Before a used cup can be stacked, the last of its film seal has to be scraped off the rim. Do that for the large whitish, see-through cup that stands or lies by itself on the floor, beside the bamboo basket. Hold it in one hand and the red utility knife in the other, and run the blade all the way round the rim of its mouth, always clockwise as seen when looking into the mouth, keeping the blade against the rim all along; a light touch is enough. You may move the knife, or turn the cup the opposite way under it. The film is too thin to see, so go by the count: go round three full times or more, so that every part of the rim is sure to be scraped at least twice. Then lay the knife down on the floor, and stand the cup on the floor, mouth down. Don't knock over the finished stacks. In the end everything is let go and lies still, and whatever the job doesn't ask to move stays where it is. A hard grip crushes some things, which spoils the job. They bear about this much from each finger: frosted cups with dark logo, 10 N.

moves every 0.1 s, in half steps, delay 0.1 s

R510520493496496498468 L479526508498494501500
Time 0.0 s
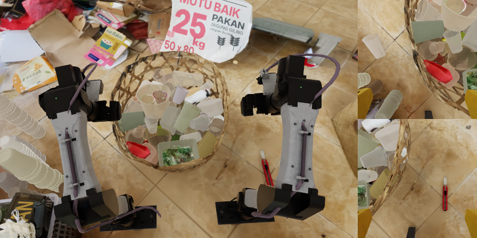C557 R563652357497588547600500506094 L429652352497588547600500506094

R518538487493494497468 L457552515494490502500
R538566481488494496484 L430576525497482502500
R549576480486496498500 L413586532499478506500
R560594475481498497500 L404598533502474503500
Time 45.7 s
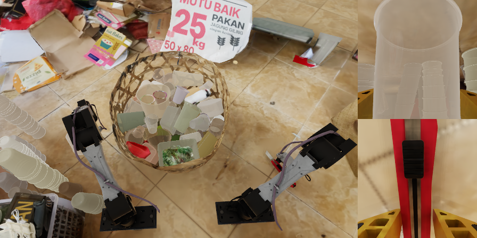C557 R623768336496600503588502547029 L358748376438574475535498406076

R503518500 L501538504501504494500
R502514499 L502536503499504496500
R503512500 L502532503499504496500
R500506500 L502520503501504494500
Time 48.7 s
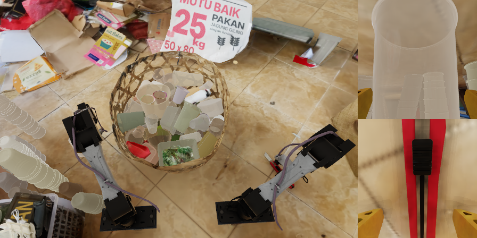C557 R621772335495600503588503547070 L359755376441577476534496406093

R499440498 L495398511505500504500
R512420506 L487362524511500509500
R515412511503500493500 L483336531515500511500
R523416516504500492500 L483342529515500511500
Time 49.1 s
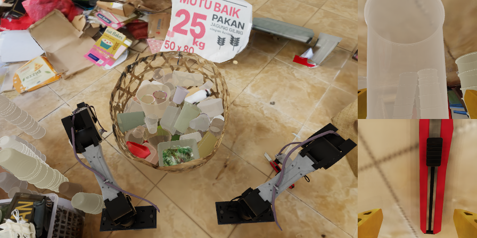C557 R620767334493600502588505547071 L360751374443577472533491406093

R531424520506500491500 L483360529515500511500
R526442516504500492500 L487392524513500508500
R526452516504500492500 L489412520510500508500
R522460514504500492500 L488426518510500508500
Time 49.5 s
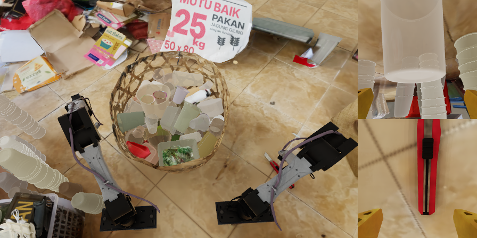C557 R621758335494600502588505548071 L359737375442577473534492406093

R521466512504500492500 L488430518510500508500
R522468514504500492500 L489432520510500508500
R521470512504500492500 L489434520511500509500
R521470512504500492500 L488436518511500509500
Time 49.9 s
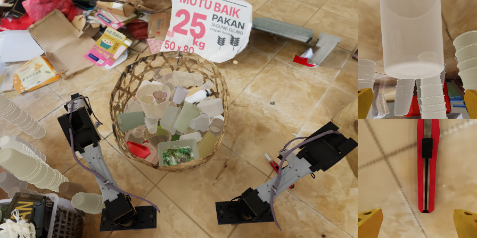C557 R621757335494600502588505548071 L359736375443577472534491406093

R521470512504500492500 L490438517511500509500
R521474512504500492500 L490442517510500508500
R513484508 L492454513509500506500
R504496502 L495476506
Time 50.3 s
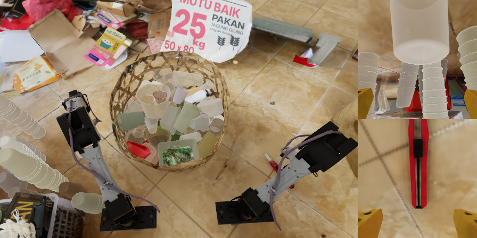C557 R623753337497600504588501548071 L358730377441577476534496406093

hold
L502510496
L502510496
L502510496
L502510496
L502510496
L502510496
L502510496
L502510496
L502508496
L502510496
L502508496
L502508496
L502508496
L502508496
L502508496
L502506499
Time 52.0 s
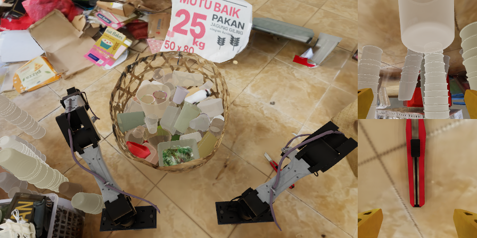C557 R624753337497600504588500548071 L358727378440576477534499406093

L502506499
L500504500
L500504500
L500504500
L500504500
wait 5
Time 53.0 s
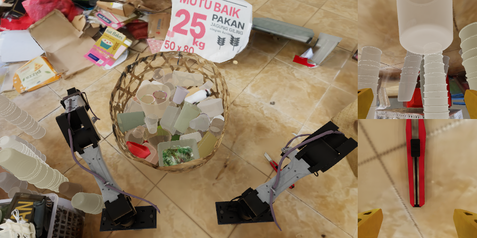C557 R624753337497600504588500548071 L358728377440577477534498406093

hold
hold
hold
hold
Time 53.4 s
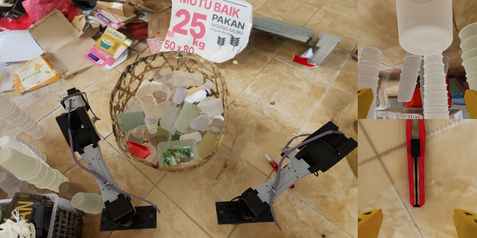C557 R624753337497600504588500548071 L358728377440577477534498406093

done
